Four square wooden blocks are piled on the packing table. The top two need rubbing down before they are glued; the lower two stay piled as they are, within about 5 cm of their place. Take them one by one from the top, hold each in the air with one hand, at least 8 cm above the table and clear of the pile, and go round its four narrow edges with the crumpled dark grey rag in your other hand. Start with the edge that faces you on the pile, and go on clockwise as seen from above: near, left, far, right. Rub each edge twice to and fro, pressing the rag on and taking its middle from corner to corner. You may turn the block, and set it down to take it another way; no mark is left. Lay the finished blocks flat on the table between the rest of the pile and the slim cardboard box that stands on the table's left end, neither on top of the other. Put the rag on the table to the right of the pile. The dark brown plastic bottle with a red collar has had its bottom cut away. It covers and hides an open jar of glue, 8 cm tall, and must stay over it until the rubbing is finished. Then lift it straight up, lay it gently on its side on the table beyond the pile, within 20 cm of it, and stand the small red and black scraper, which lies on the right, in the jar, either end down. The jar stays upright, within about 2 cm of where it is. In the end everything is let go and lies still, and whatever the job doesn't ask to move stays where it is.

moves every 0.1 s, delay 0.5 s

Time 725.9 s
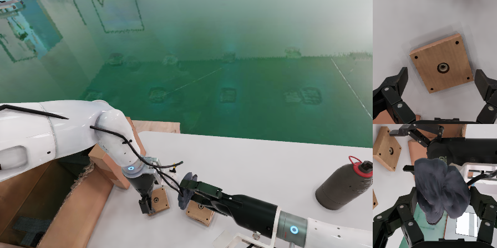C549 R481638304413522544481402510073e582590213 L450676311500600500483500401094e422544279

L498500500500526500500
L499500500500505500500
hold
hold
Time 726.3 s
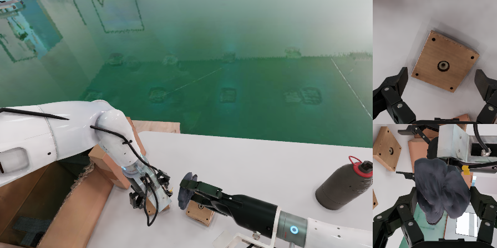C549 R481638304413522544481402510073e582590213 L450676311500600500420500440094e421546278

hold
L500500497
L500501495
L499509498
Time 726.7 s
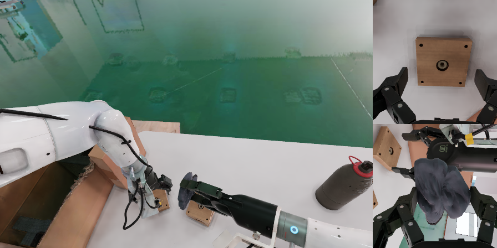C549 R481638304413522544481402510073e582590213 L450676311500600500405500469094e420546278

L498517500
L499515499
L501509500
L501504502500500501460
L501501501500500500460
L501500499500501500460
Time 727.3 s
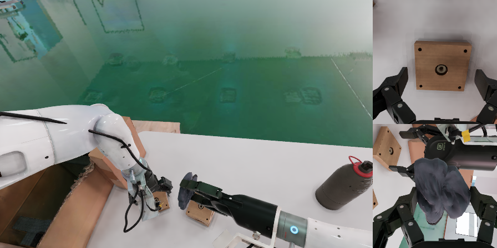C549 R481638304413522544481402510073e582590213 L449678310500600500405500468094e420547278

L500500499500500500460
L500500500500500500460
L500500501500500500460
L502485499500494499490
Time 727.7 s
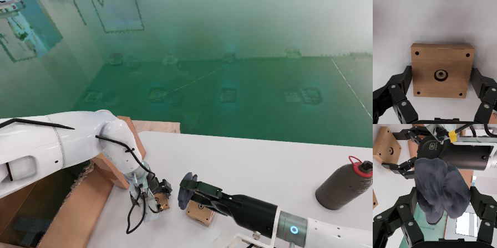C549 R481638304413522544481402510073e582590214 L449682310500600500405500468081e421550277

L503469498499489497490
L503466500498485496490
L503472500497482496490
L507474496497482496490
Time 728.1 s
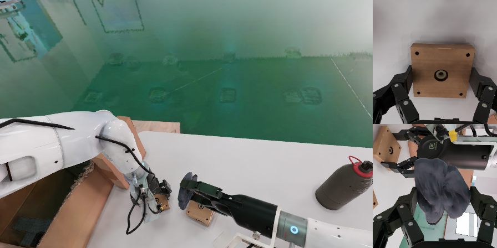C549 R481638304413522544481402510073e582590214 L450682310500600500405500468079e421549277

L508472496497482496490
L510471495496483496490
L510471495496482496490
L512471494495482496490
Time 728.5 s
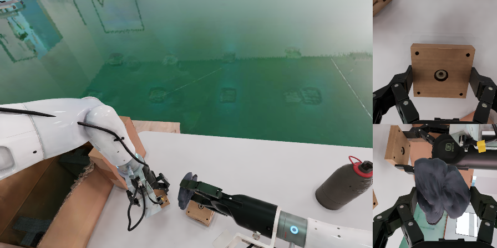C549 R481638304413522544481402510073e582590214 L451671309504600498412502452079e417543277

L512470493495482497490
L515469492495482497490
L516468491495483497490
L510480495497491498490
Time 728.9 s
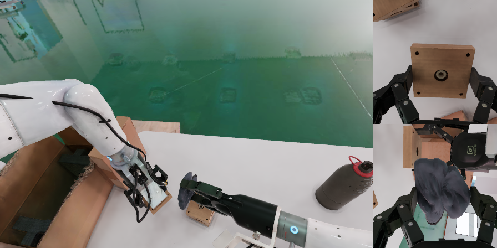C549 R481638304413522544481402510073e582590214 L455661306511599494429503430079e413538276

L503493499
hold
hold
hold
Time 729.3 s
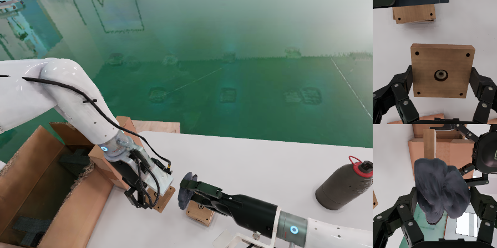C549 R481638304413522544481402510073e582590214 L460649303517598490451500413079e412532276

hold
R487504506
R474507512
R474504510
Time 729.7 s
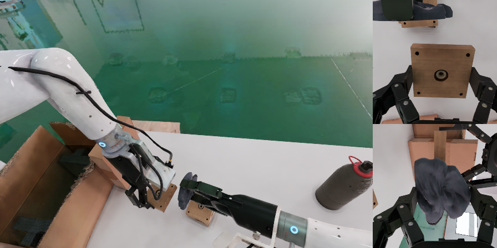C549 R481638304413522544481402510073e582590214 L462645302519598490455499411079e411530275

R484502506
R493503501
R494502495
R490501483
R485501473 L503499500
R481502466 L503499501
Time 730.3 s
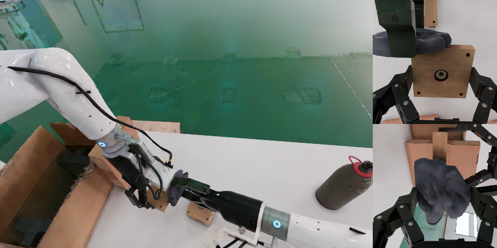C549 R474640307413521544481402510073e577592217 L462645302519598490455499411079e411530275

R481502464 L503499501
R483501469 L503499501
R484501471 L502500501
R483500470 L502500501
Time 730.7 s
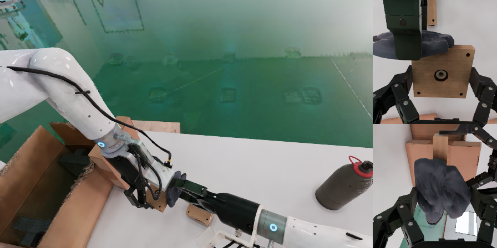C549 R472640305413521545481402509073e577593214 L461645302518598489455499411079e411530275

R494501491
R507501517
R508499520
R509497523 L500500496
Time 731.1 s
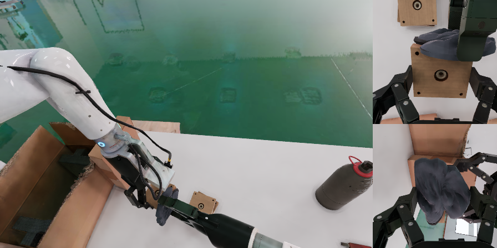C549 R466640293414522545480402509073e580595205 L461645302518598489455499411079e411530275

R510497527 L499500497
R516497537 L499500497
R507496522 L499500497
R507495522 L499500498
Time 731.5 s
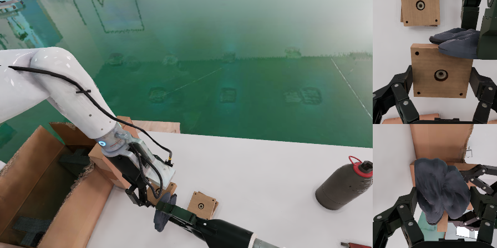C549 R466641292413522544480403510073e580595205 L462645303519598490455500411079e411530275

R510496528 L499500498
R509495525
R492495495
R482496475
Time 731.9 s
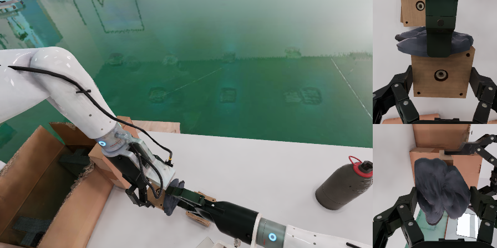C549 R471642302413523544480403510073e578593213 L462645303519598490455500411079e411530275

R485497478
R485499475 L503500504
R482500469 L503500504
R477501461 L502500504
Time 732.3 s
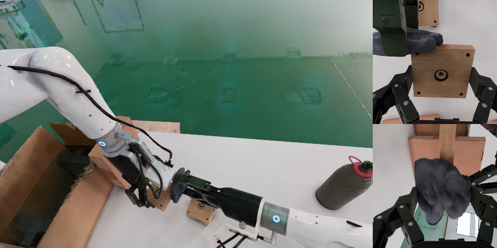C549 R475642309413523545480403510073e575591219 L461645302519598490455499411079e411530275

R485501475 L502500503
R485501475 L502499502
R483500469 L502499501
R484500473
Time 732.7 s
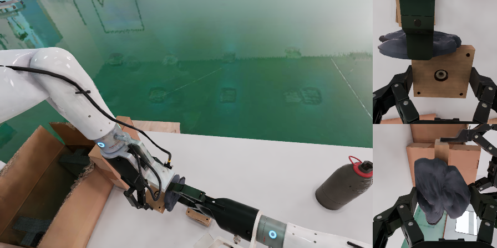C549 R471640302414522546480402509073e579594211 L461645301518598489454498411079e411530275

R499500502
R509500523
R508499520
R509497523 L499501496
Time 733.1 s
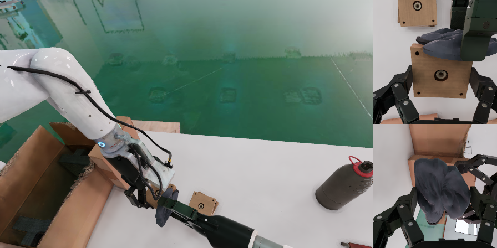C549 R465640292414522546480402509073e581596204 L461645302518598489455499411079e411530275

R511497528 L498501495
R516497538 L498501496
R507496523 L498501496
R507495522 L498501496
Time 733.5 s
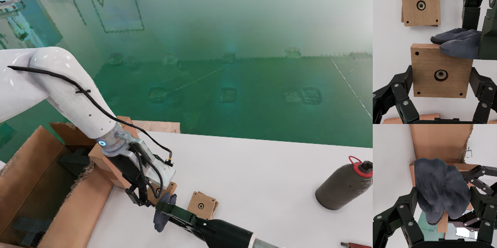C549 R466641292413522544480403510073e580595205 L462645303519598491455500411079e411530275

R511496529 L498501497
R508495525 L499501497
R503493501 L491512504500492503490
R505492486 L483522510499485505490
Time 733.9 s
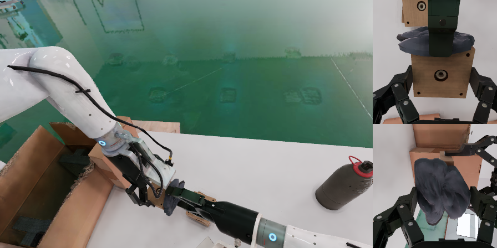C549 R471642302413523544480403510073e578593213 L462645303519598491455500411079e411530275

R515493483 L478527515500483507490
R525497485 L478527516501482508490
R516498491 L481526515501483507490
R505499497 L481525515502482506490
